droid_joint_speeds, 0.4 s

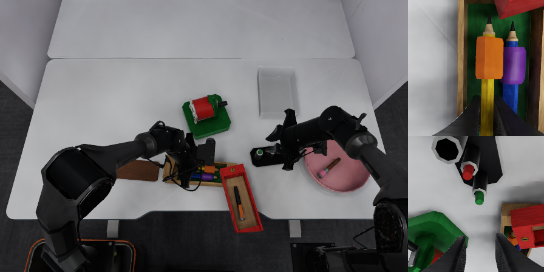R joints 5 92 -53 33 49 79, 301 -191 136, 14 45 -88, -99 13 -9, 26. L joints -36 117 -65 -23 36 73, 265 24 34, -2 -27 -96, -100 8 0, 10. Camera -4 -4 876, 41 0 -91, 0 -100 0

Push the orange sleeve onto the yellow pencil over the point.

[0.00, 0.00, 0.00, 0.00, 0.00, 0.00, 0.74, 0.04, 0.04, 0.07, -0.22, -0.09, 0.25, 0.78]
